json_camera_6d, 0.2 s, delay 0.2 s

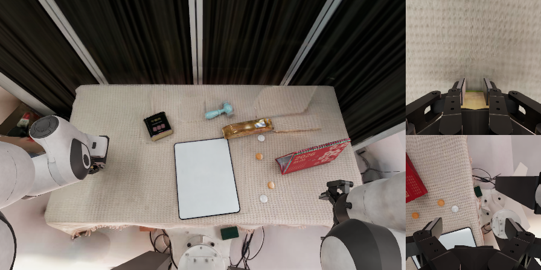R 288 196 510, -1 42 91, -17 89 -42, 85. L -393 103 834, -1 38 93, 2 93 -38, 26. Camera 843, 2 -39 -92
{"right": {"position": [0.288, 0.196, 0.510], "rotation": [0.985, 0.158, -0.067, -0.171, 0.893, -0.416], "gripper": 0.085}, "left": {"position": [-0.393, 0.103, 0.834], "rotation": [1.000, -0.010, 0.018, 0.016, 0.925, -0.379], "gripper": 0.026}}

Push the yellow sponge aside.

{"right": {"position": [0.288, 0.196, 0.510], "rotation": [0.985, 0.158, -0.067, -0.171, 0.893, -0.416], "gripper": 0.085}, "left": {"position": [-0.396, 0.104, 0.833], "rotation": [1.000, -0.010, 0.017, 0.016, 0.919, -0.394], "gripper": 0.026}}
